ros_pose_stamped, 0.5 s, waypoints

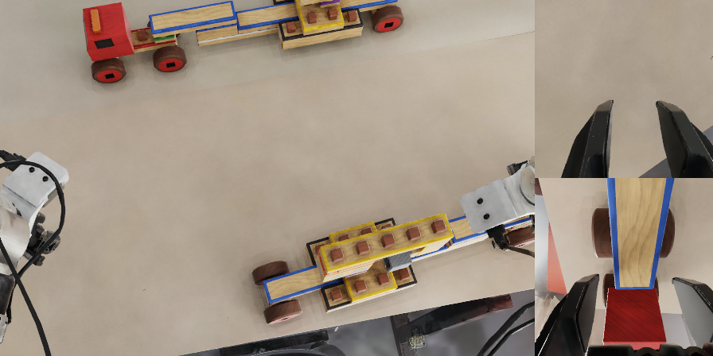R 270 -353 101, 3 -25 -97, 98 20 -2, 55. L 288 282 123, 13 -11 -99, -65 -76 0, 30. Camera 70 17 929, 31 -3 -95, -10 -100 0
right_pose: {position: {x: 0.2697, y: -0.3531, z: 0.1012}, orientation: {x: 0.628, y: 0.768, z: -0.088, w: 0.094}}
right_gripper: {position: 0.0552}
left_pose: {position: {x: 0.2878, y: 0.2816, z: 0.1227}, orientation: {x: 0.936, y: -0.343, z: 0.079, w: 0.029}}
left_gripper: {position: 0.0304}

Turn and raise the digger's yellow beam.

right_pose: {position: {x: 0.2699, y: -0.3511, z: 0.1152}, orientation: {x: 0.630, y: 0.766, z: -0.083, w: 0.097}}
right_gripper: {position: 0.0560}
left_pose: {position: {x: 0.2874, y: 0.2818, z: 0.1231}, orientation: {x: 0.935, y: -0.343, z: 0.077, w: 0.031}}
left_gripper: {position: 0.0293}
